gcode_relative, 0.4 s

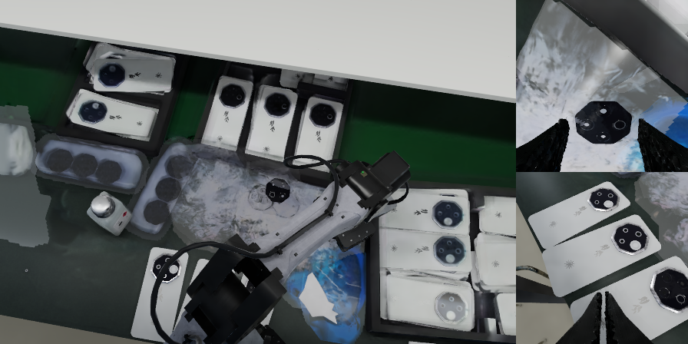R 145 55 64, 42 60 -68, 82 -57 1, 6. L 378 -113 30, 8 0 -100, -79 -61 -7, 61. Camera 102 3 951, 36 5 -93, 15 -99 0

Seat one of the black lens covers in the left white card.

T1 G91 G1 X0.0 Y0.0 Z0.0 A0.0 B0.0 C0.0 S5.1
T2 G91 G1 X0.3 Y0.4 Z-2.5 A0.0 B0.0 C0.0 S60.1
